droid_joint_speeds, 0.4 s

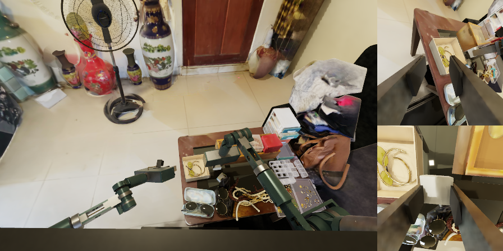R joints -75 96 69 -72 -2 81 10, 507 -134 84, 13 2 -99, 21 -98 0, 33. L joints -81 -79 143 -96 13 34 -58, 470 91 117, 53 -53 -66, -21 -84 50, 33. Torso joints 16. Base. Camera 108 0 913, 62 1 -79, 1 -100 0

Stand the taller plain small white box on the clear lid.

[0.19, 0.14, -0.17, 0.34, -0.03, -0.10, 0.22, 0.63, 0.00, 0.00, 0.00, 0.00, 0.00, 0.00, 0.00, 0.59, 0.000, 0.000, 0.000, 0.000]
